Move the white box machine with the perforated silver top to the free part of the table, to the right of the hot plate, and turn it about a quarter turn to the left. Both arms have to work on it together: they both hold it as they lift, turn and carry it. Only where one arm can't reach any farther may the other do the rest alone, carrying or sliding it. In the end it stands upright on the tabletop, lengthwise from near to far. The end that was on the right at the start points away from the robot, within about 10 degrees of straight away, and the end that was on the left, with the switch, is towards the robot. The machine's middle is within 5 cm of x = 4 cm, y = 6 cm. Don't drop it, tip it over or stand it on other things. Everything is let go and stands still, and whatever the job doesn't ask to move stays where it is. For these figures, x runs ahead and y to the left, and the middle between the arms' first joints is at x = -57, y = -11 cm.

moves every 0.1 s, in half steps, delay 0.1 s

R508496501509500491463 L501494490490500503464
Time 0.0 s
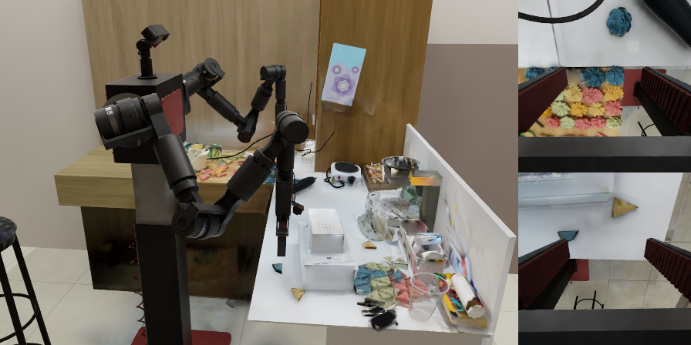C520 R516653522498600502493502400087e468621499 L523650743501600498490498401087e487622774

R516488500516500482464 L504488481482498506464
R516488498518502482475 L504486480480498506475e501482530
R516490498513496487495e473502467 L504486480484500506495e500476542
R516490498509492487506e478492458 L505484485488498503506
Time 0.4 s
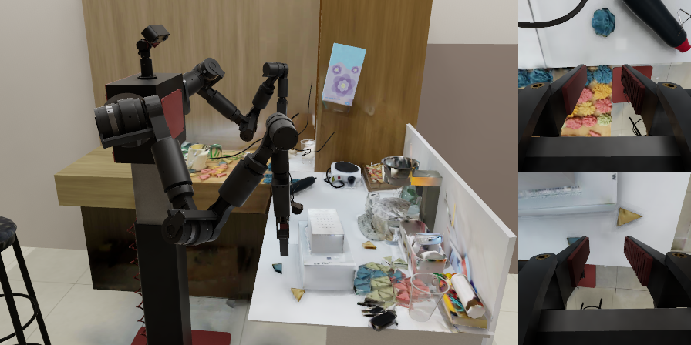C520 R519652523508599512494513401046e464623498 L524647738497599487489487402046e488621776

R514488495507488487500 L506484481488498503500
R514490497507490489500 L506486477486500503500e503482526
R512490499505494491500 L504488481488498503500e500478536
R512490499501490494500e493488473 L505488489490498505500
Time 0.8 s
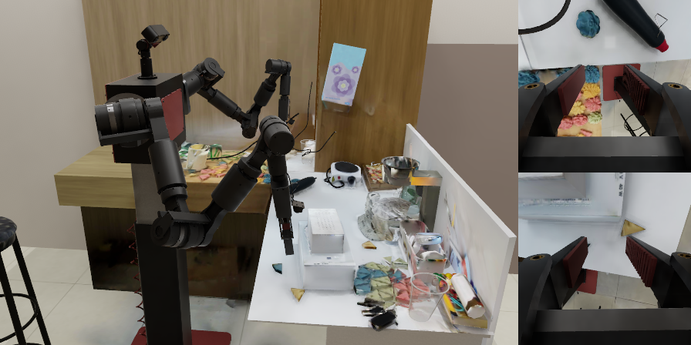C520 R521650522515597518503518402049e460623492 L524644733495597478489477403049e489618779

R514490499497484494500e497478468 L506486483488498505500
R514490495495484494500 L506484477488498503500
R514490497497486494500 L506484477488500503500e502488516
R512490499500488496500 L504488481490498503500e498486522
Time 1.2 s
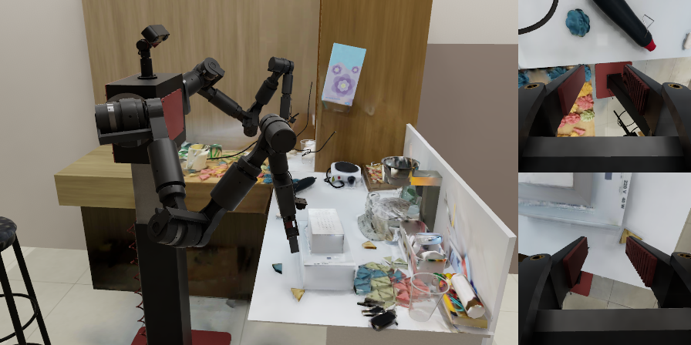C520 R524648522518597519514516402049e460620488 L525641729491595470490469405049e490617780

R512490499498488496500 L505488485490498503500
R514490499498484496500e504480480 L506486481488498503500
R514488499498484496500e504478478 L506484479486498505500
R512488499497486494500 L506484477486500505500
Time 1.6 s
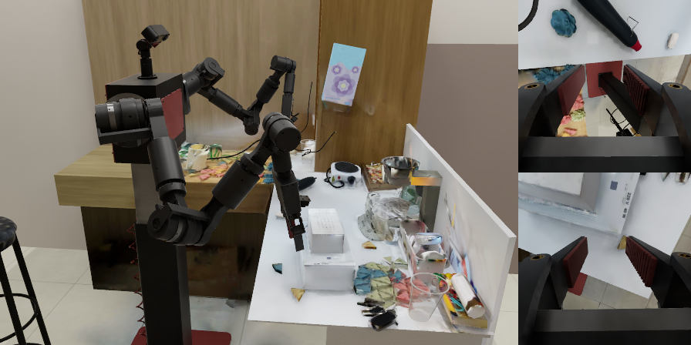C520 R527646522518596519527514405049e461618485 L525638724488592462492461408049e491615782

R512490499497488494500 L506488481488498503500
R512490499498486496500 L506486481490496503500
R512490499498484496500 L506486479488496505500
R514490499498486496500 L506484477486496505500
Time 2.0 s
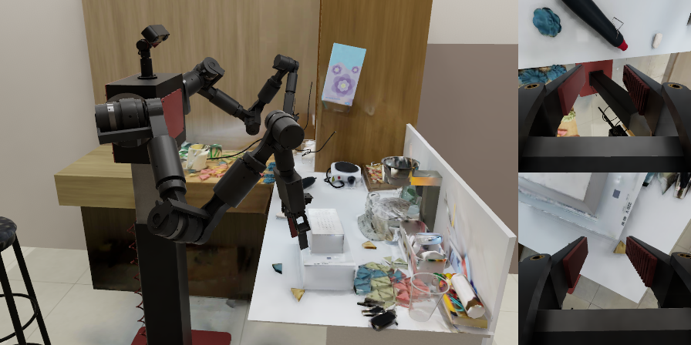C520 R529645522519596520538511408049e461615483 L526635719486588454494453412049e492616780

R514490499497486494500 L506484479489494507500
R510490499497488494500 L504488483490496505500
R510490499498488496500 L506488481494494505500
R512490499498486496500 L506486479500492504500
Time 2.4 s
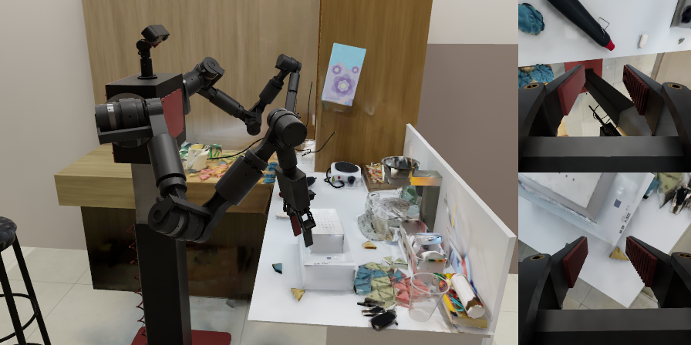C520 R531644521520596520548508412049e462613482 L527632715484584447500447415049e493616778

R512490499498484496500 L506484479502492504500
R512490501497484494500 L506484479500492504500
R512490499498488496500 L506486481500494502500
R510490499498488496500 L506488481500494504500
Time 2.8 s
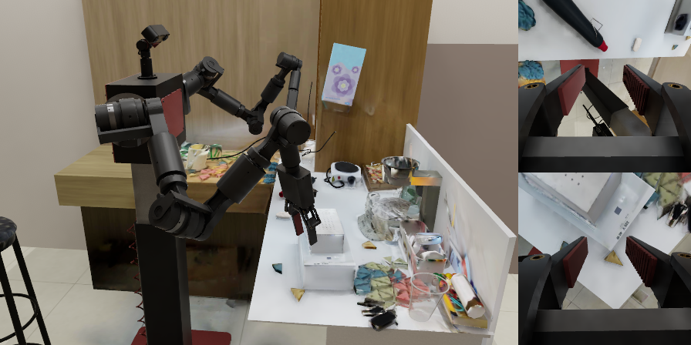C520 R533642521521596520557505418049e463611480 L527629711484584448505448415049e496614775

R512490499497486494500 L506486479500492504500
R512490499497484494500 L508484479500492504500
R510490499498484496500 L508484479502492504500
R510492499500488496500 L506488483502494504500
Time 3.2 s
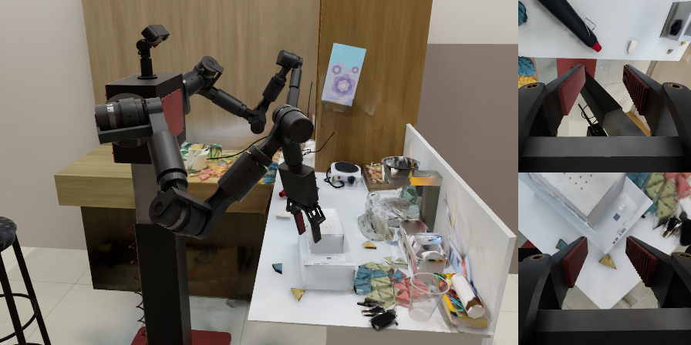C520 R535641521522595521566501425049e463609479 L528626706484584448511449415049e498613772

R510492499500488496500 L504488481500494504500
R510490499498486496500 L506486479500492504500
R512488499497486494500 L506484477500492504500
R512490501497486494500 L506484477500492504500
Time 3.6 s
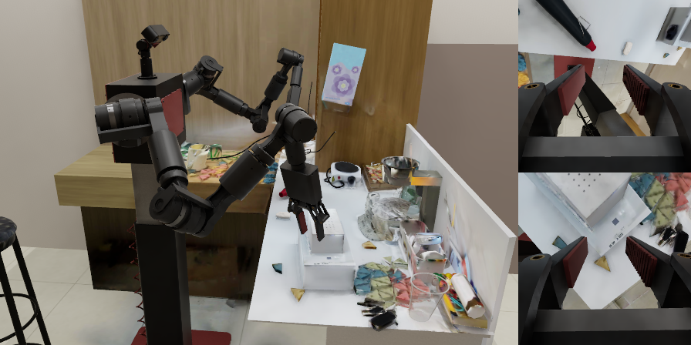C520 R537640521522595522574498432049e464607478 L528623702484584448517450415049e501611769

R508492501498488496500 L506488483500494502500
R508492499498488496500 L506488483500494502500
R510490499498486496500 L506486479502492504500
R510490499498484496500 L508484477502492504500
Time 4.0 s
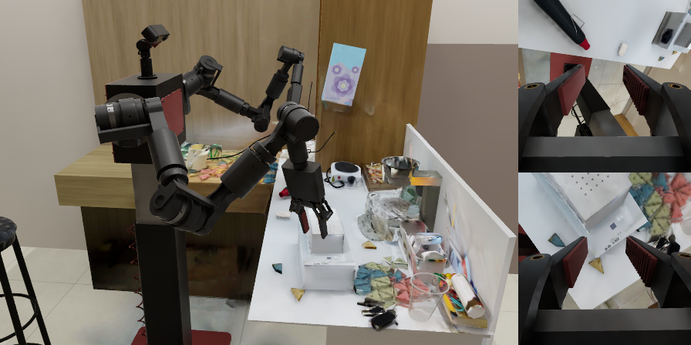C520 R539638521523595522581494442049e464605477 L529620697484584448523452415049e504609766

R510490499497484494500 L508484477500492504500
R510492499498488496500 L506488481500494504500
R508492499498488496500 L506488481500494504500
R510492501497486494500 L506486479500492504500
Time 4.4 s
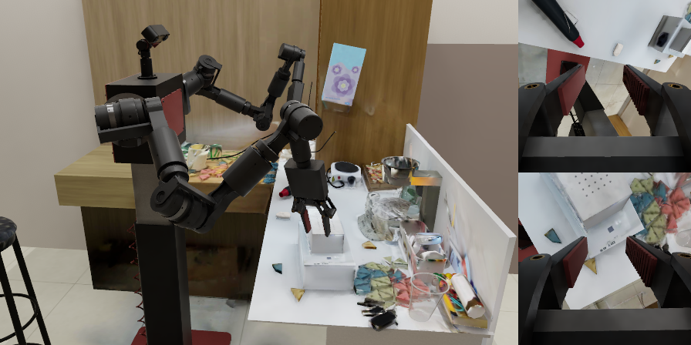C520 R541637521523595523587490452049e465603476 L530617692484584448528453416049e507606762

R510492501499486494500 L506484479500492504500
R510490499500486496500 L508484479500492504500
R508490499498488496500 L506486481500492504500
R506494499498488496500 L506488481500492504500
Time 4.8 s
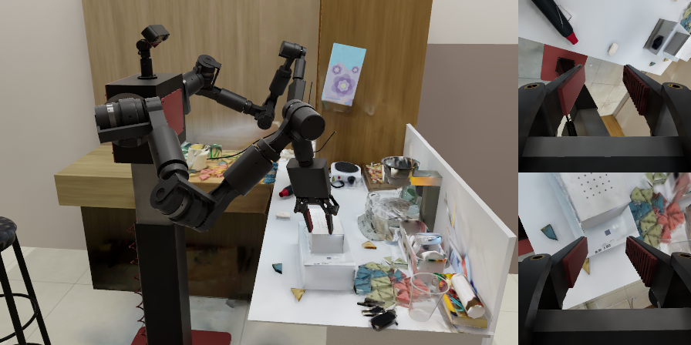C520 R543636520524594524591487461049e465601475 L530614687484584448534455417049e509604759

R508492499498486496500 L506488481500494504500
R508492499498488496500 L506488483500494504500
R506492499498490496500 L507488485500494502500
R506494501500490498500 L507490485500494502500
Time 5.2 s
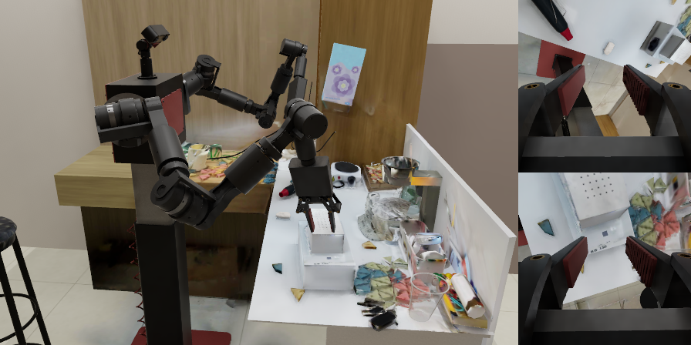C520 R544635520524594524594483471049e466600474 L531611684484584448538456419049e511602756

R506494501500492498500 L505492487500494502500
R504494500500494498500 L505494489
R504494500500494496500 L505494491500496502500
R504494500500494496500 L505494491500496504500
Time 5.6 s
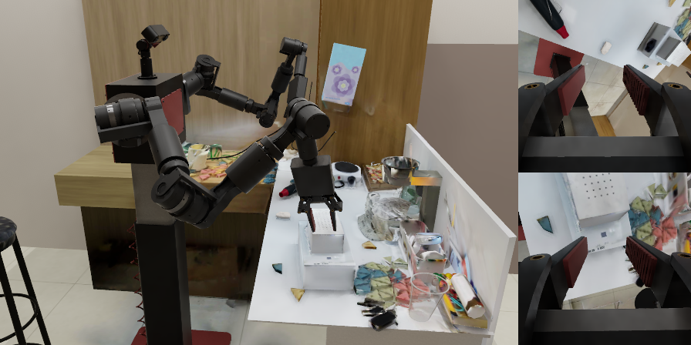C520 R545635521524594526595482476049e466599474 L531610681485584448541457419049e512600754

R504494500498494498500 L505494493500496502500
R504494502498494498500 L505494493
R504496502 L505496493500496502500
R504496500500496498500 L503496494
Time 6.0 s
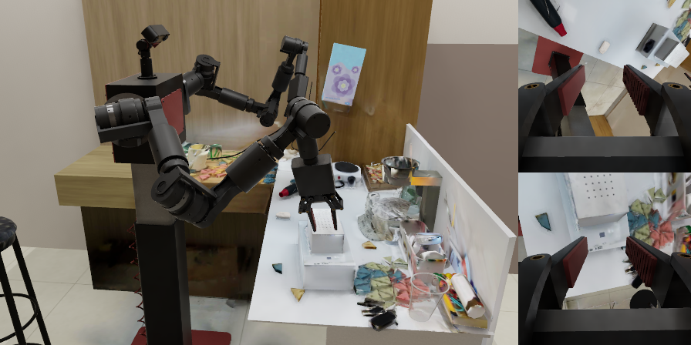C520 R546634521524594525596480480049e466598474 L532609679484584448543458420049e513599753

R502494500 L504496496
R502494500500496500500 L504496496500496502500
R502496500 L504498496
R504496500500498498500 L506498497
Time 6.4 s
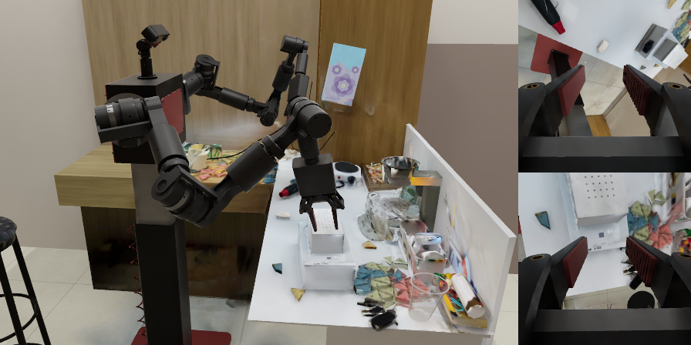C520 R546634520524594526597480484049e466598473 L532608678484584448545459420049e513598751

R502496500 L506498497
R502496500500498498500 L504498498500496502500
R502496502 L504498498
R502496502500496500500 L504498498
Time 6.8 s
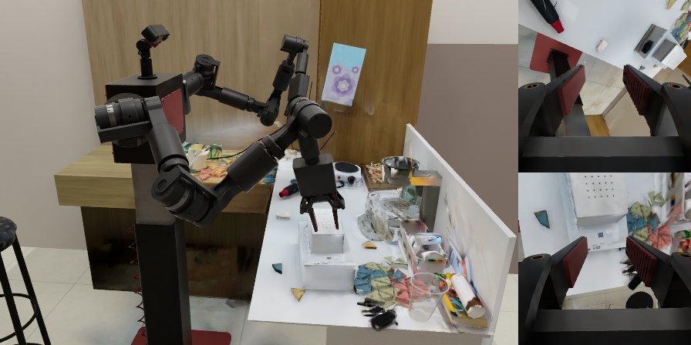C520 R546634520524593526597479485049e466598473 L532607677484584448546459421049e514598751

R502496500 L504498498
L504498498
R502498500500496498500 L504498498500496502500
L506498497
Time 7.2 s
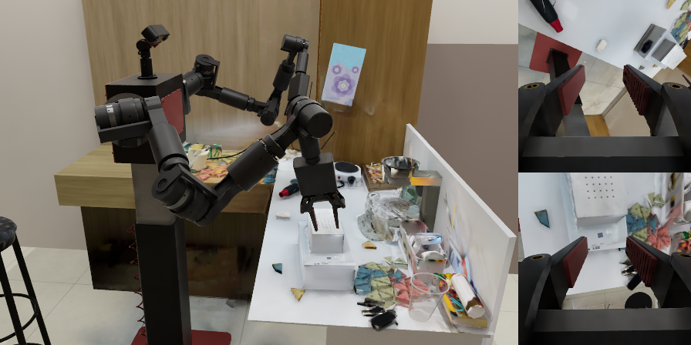C520 R547633521524593526597479487049e466597473 L532607676484584448547460421049e514597750

R502498500500496498500 L506498497
L504498498
hold
L504500502
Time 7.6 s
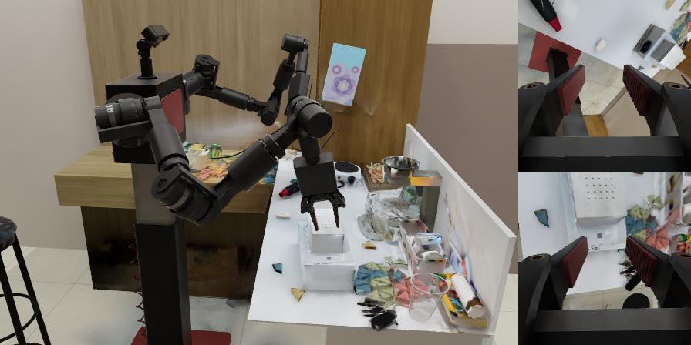C520 R547633521524593527597478488049e466597473 L532606675484584448547460421049e514597750

L504500502
L504500502
hold
hold
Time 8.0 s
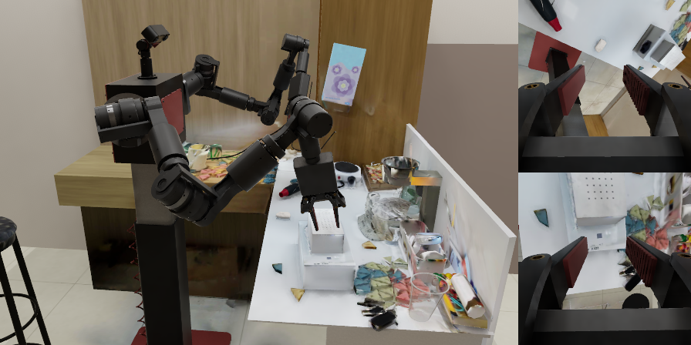C520 R547633521525593527597478489049e466597473 L532606675484584448547460421049e514597749

hold
L503502490500496502500e499502494
L512506461499486508500e500502476
L524514421500476516500e499504454
L533522384500466522500e499504432
L536532358500458524500e493506414
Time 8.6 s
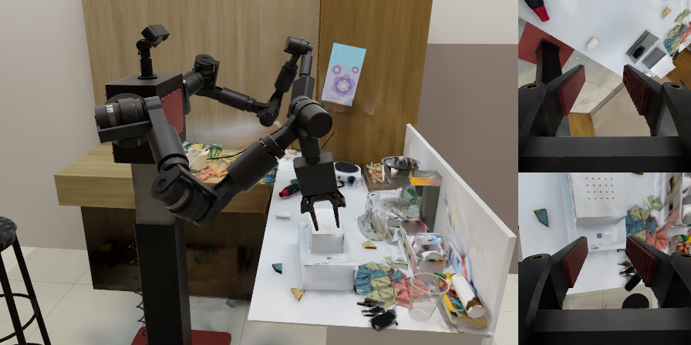C520 R547633521525593527597478489049e466597473 L537608664485582445562465430049e514597742

L536544340502454524500e486506401
L531554328506452521500e479502392
L525562327508452517500e473498388
L517566333509454513500e465496389
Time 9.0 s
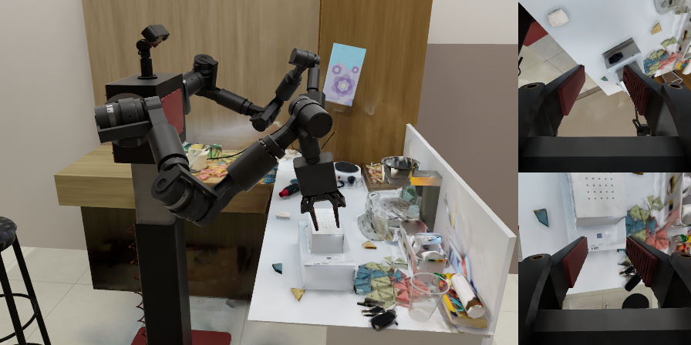C520 R547633521525593527597478489049e466597473 L545618630492582443589480459049e511598722

L509564344509458507500e459492394
L500558359508464501500e456492406
L494548380506470497500e456492418
L490538404503476494500e459494434
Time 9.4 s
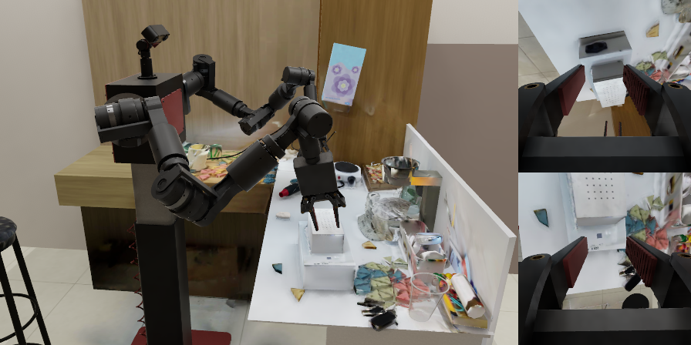C520 R547633521525593527597478489049e466597473 L548631599506585447598486489049e503596702

L489526429503484494500e467496453
L492514459502492496500e479494470
L496504484e491498489
hold
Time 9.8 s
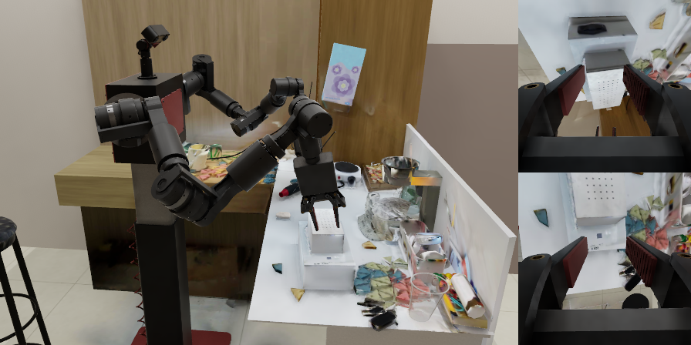C520 R547633521525593527597478489049e466597473 L546635586514585450598483499049e497595693

hold
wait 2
R502512504498496500500 L502510498
R505524506498494498500 L506520495498502498500
R505524506 L506522495
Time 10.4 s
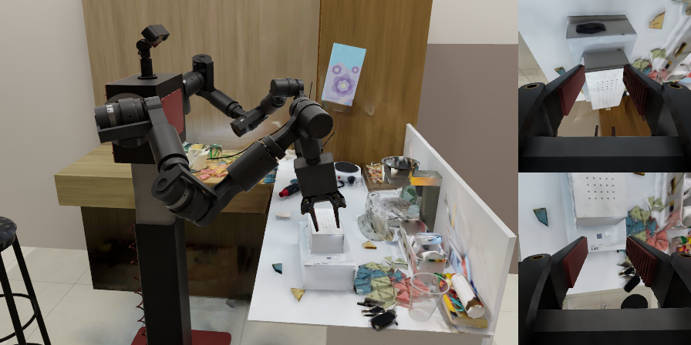C520 R547635521525593527597477492049e466598473 L547636586515585449598482499049e497596693

R503524506500496498500 L506524497496502500500
R505526506500494498500 L508522495e506510520
R505528506498494500500 L508526497498500498500e508508519
R503528506498496500500 L508524499498502498500
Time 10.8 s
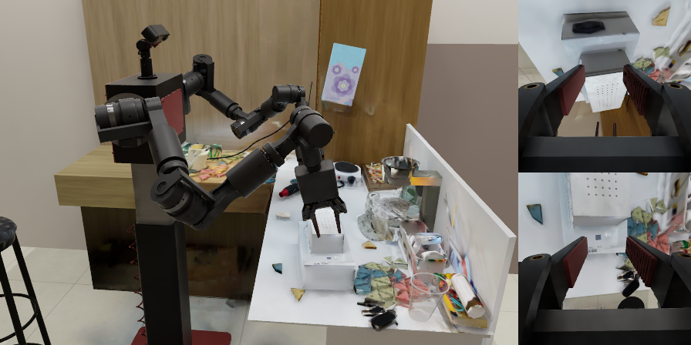C520 R548640522525593527597476496049e464600474 L549641584515583447598481498049e497598695

R503530506500496498500 L506526497
R505526508 L506526495498500500500
R503528508 L506526495
R503528510 L506526495
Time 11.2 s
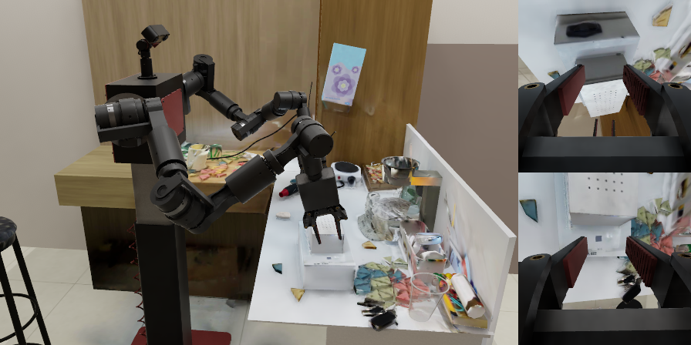C520 R549646524525593527597474497049e463603474 L550646584515582445598481498049e497600697

R503526510 L505524493e507498509
R503526510 L505524491e509496509
R503526512 L507524493
R503522512 L503520494
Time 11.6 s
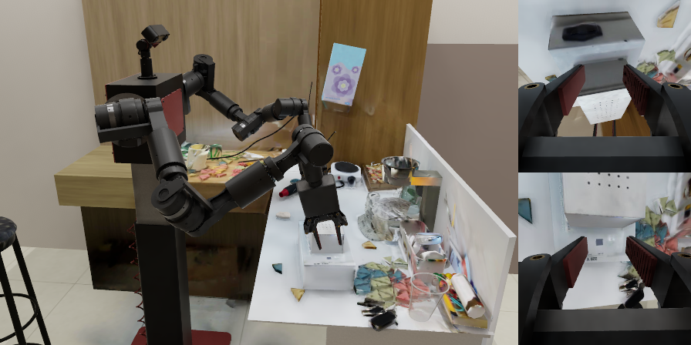C520 R550651526525593527597475497049e462605476 L552651582515583446598481498049e497600697

R503518514 L501516490
R502516518 L500514484
R500508518 L500506484
R500502516 L499500486e508484499
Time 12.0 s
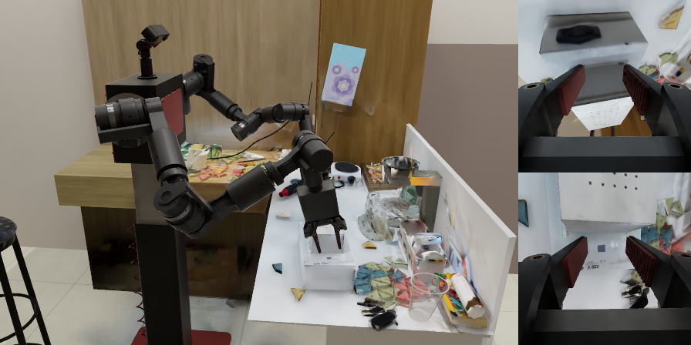C520 R550654528525593527597475497049e462607477 L552654580515583446598481498049e497599696

R501498512 L499496488e510484501
R501496510 L501492490
R501496510 L499490488
R501494510 L499488486
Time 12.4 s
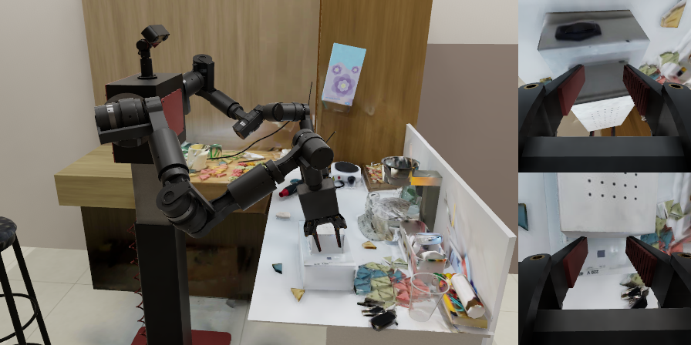C520 R551654530525593526597475497049e463607478 L552654579515584447598482498050e498596694

R503494512 L496488484
R503494514 L496486484
R501488514 L498482484e508484501
R501484514 L496478484e510482503
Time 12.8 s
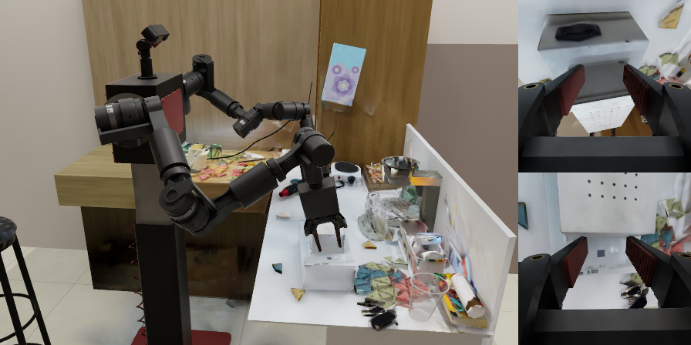C520 R551654530524594524597476497049e465606479 L553654579515585449598481498050e498593693

R501478512 L497472488
R501472510 L497468488
R499470512 L497466486
R499472512 L497466488
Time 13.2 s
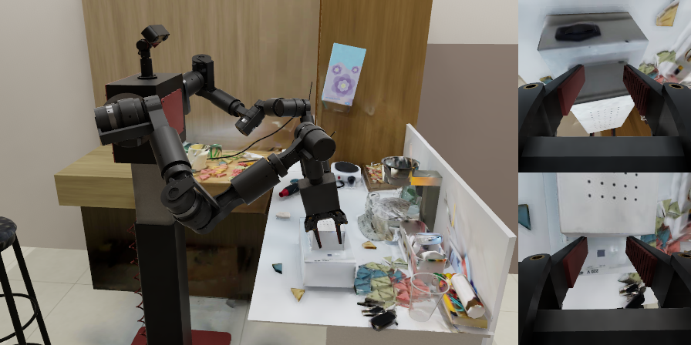C520 R551650530524594524597476497049e466604479 L553650579515585449598481497050e499590693

R501482512 L495474488
R501490512 L495484488
R499494510 L495490488
R499494512 L497490488
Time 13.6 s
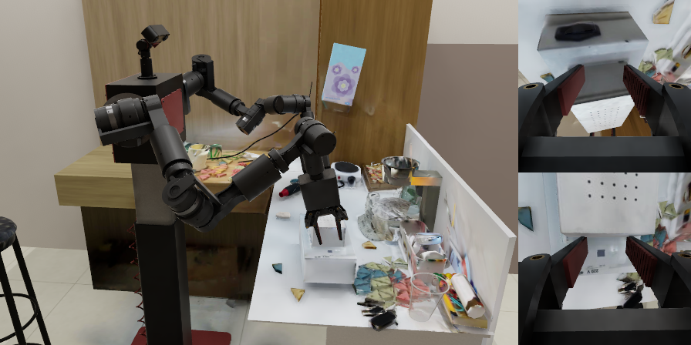C520 R551648530524594524597476497049e467603479 L553648579515585449598481497050e500589693

R499494512 L497490488
R499496510 L495492488
R499496510 L495492486
R499494512 L495490486
R499494512 L495490488
R499496512 L497490488
R500496522 L496490500
R501494534 L495492511
R502494540502498500500 L496492517
R502494540 L498492518
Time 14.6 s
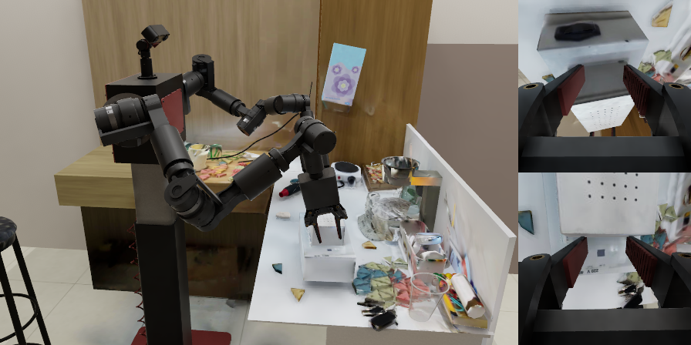C520 R551648532524594524597476497049e468603480 L553648582515585449598481497050e501591696

R502494540 L498492518
R502494542 L498494518
R502494540 L498494516
R502494540504496500500 L498492516
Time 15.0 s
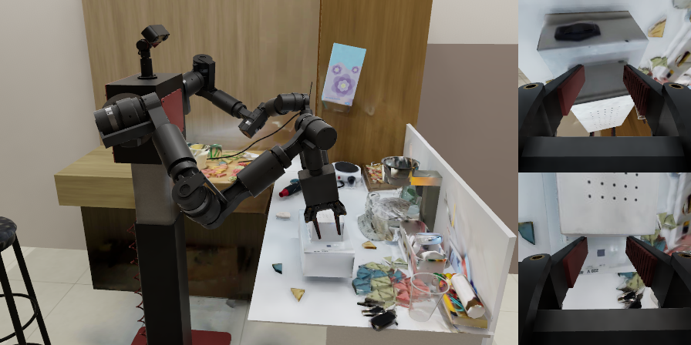C520 R551648539524594523597476497049e471604483 L553648588515585449598481498050e503595702

R502494542 L498492518
R504494542 L498492518
R504494542 L498492518496500498500
R502494540 L496492517
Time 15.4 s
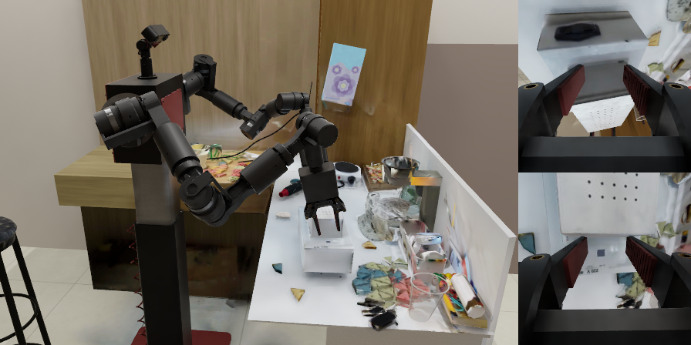C520 R552648544524594524597476498049e473604486 L553648593515585449598481498050e504598706

R502494540 L496494517
R502494540504498498500 L498494518496500500500
R502492542 L498492518
R502494542502496500500 L496492519
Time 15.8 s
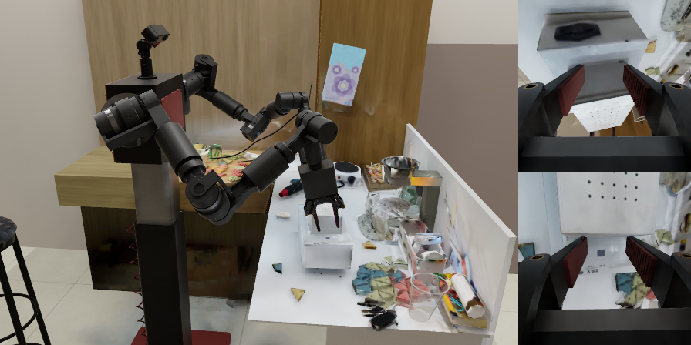C520 R552649550524594524597476499049e475604489 L553648599516584449598481499050e504602711

R504494540 L496492517498498500500
R504492540 L498492516e489524507
R502494542 L496492517e484528506
R502494542504496500500 L494494517
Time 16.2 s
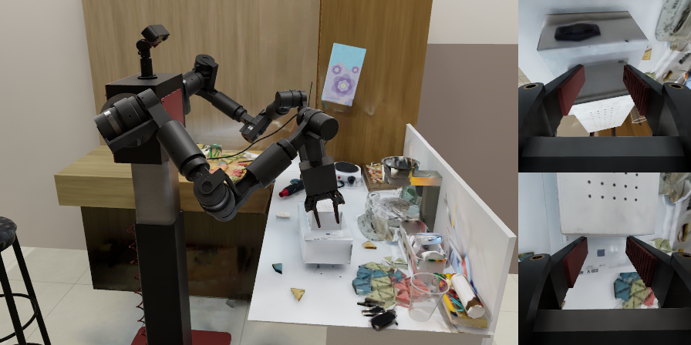C520 R553648557523594524597476500049e478604494 L554648606516585449598481500050e503606715

R502494540504496500500 L496494517496498500500
R502494540 L498492516
R502494542 L496492517
R502492542504496498500 L496492519e484524506
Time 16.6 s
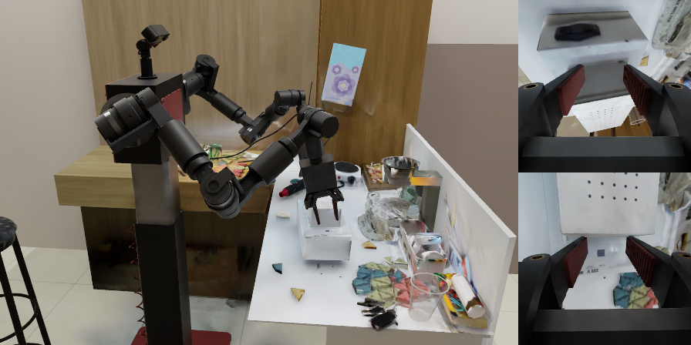C520 R554648562523594524597476501049e480604497 L553648611517585449598481501050e502609718

R504492542504496498500 L496492519496498500500e482526500
R504494540 L493494515
R502494540502496500500 L495494515
R502494542 L498492516496498500500
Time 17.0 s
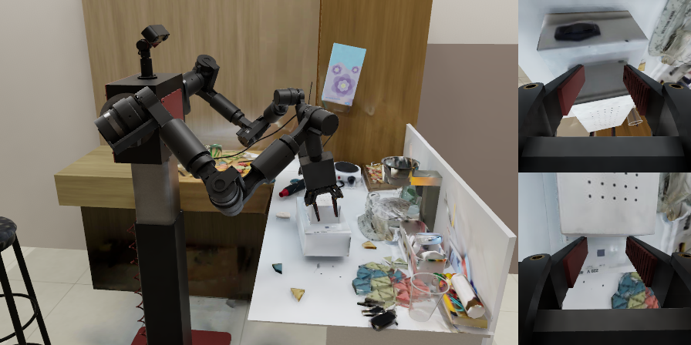C520 R554648568523594524597476502049e482604502 L553648617517584449598481503050e500613720

R504492542504496500500 L496492519e484520504
R502494542504496500500 L496494519e482522498
R502494542 L496494517496498500500
R502494540504496500500 L496494517
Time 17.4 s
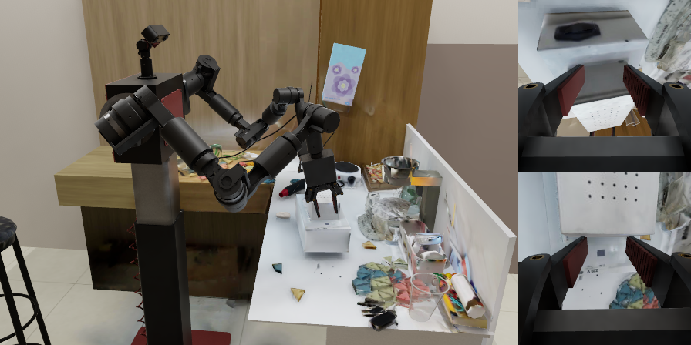C520 R555648573522594525597476504049e484604505 L553648623518584449598482504050e498616722

R502492540504496500500 L496494517498498498500
R504492542504496500500 L498492516
R502494542 L498492518e486516497
R502494542504496500500 L498494518496498500500e481518496
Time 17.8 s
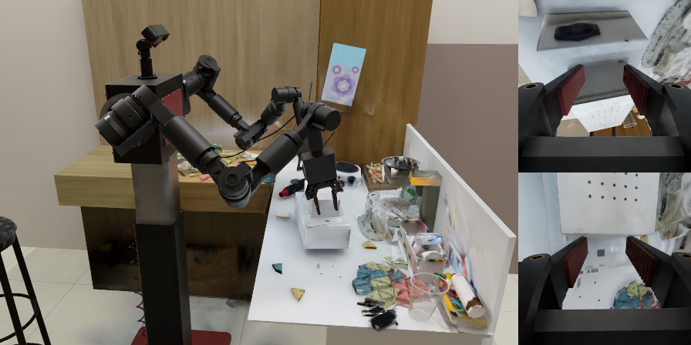C520 R556648579522594525597476506049e486604510 L553648628519584450598481506050e497619725

R502492542 L495494515
R502492542502496498500 L496494517
R502492542504494498500 L496492517498498500500
R502494542504494500500 L498492518e486514499
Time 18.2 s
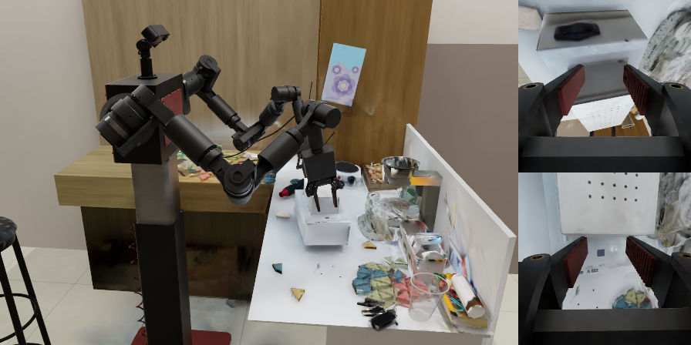C520 R557648585522594526597476507049e488603514 L553648634520584450598481508050e494622727

R502494542 L498494516496498498500e484516498
R502492542 L495494515
R502492542504496500500 L496494517498498500500
R502492542504494500500 L498492518
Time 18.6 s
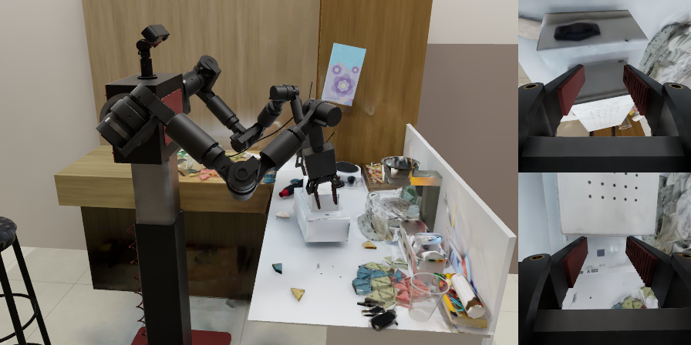C520 R558648592521594526597476510049e489602519 L553648640521584450598482510050e492625728

R502494542 L498494518498498498500
R502492542 L498494518496498498500e484514500
R500492540504496500500 L496494517496498500500e483514494
R500492542504494500500 L495494515
